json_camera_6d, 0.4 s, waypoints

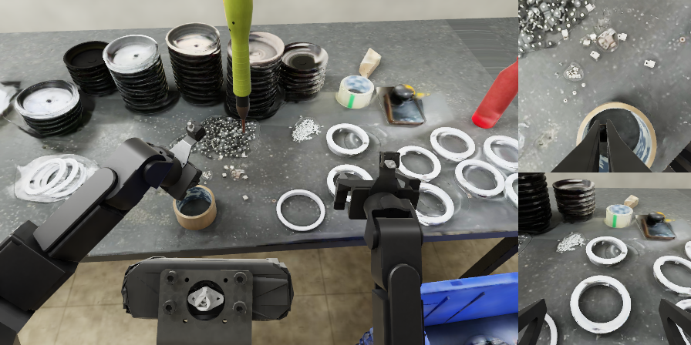R 212 9 680, 3 -53 85, 100 0 -4, 99. L -136 17 728, 34 21 92, 76 51 -40, 6. Camera 665, 0 -63 -78
{"right": {"position": [0.212, 0.009, 0.680], "rotation": [-0.017, -0.850, -0.526, 0.999, 0.002, -0.036], "gripper": 0.099}, "left": {"position": [-0.136, 0.017, 0.728], "rotation": [0.552, -0.833, -0.012, 0.763, 0.511, -0.396], "gripper": 0.006}}

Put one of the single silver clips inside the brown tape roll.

{"right": {"position": [0.212, 0.009, 0.680], "rotation": [-0.017, -0.850, -0.526, 0.999, 0.002, -0.036], "gripper": 0.099}, "left": {"position": [-0.133, 0.050, 0.752], "rotation": [0.560, -0.829, -0.002, 0.755, 0.511, -0.411], "gripper": 0.004}}
